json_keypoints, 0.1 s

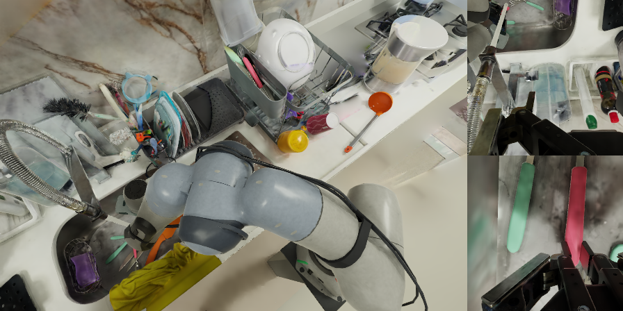R 502 148 26, 8 21 -97, -97 -20 -13, 17. L 346 352 594, 48 2 -88, 2 100 3, 88. Camera 131 -47 1014, 36 -26 -90, -58 -81 0
{"right": {"points": [491.8, 123.1, 142.8, 519.9, 151.9, 28.2, 483.6, 144.4, 23.5]}, "left": {"points": [287.8, 350.1, 699.5, 346.7, 405.8, 596.0, 344.6, 298.3, 592.8]}}

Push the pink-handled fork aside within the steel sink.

{"right": {"points": [490.5, 123.1, 144.9, 509.7, 150.0, 29.1, 490.0, 145.9, 26.7]}, "left": {"points": [287.8, 350.1, 699.5, 346.7, 405.9, 596.0, 344.6, 298.2, 592.9]}}
